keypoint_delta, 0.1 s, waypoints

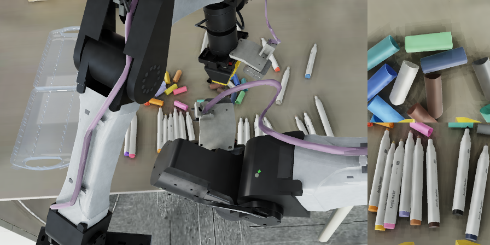R 14 491 253, -18 67 72, 98 11 14, 21. L 72 542 454, 15 98 -9, -50 0 -87, 21. Camera 606, -4 85 53, 100 4 0

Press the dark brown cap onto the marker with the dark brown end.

R500500501506501500497500498 L500506500503500505498500497
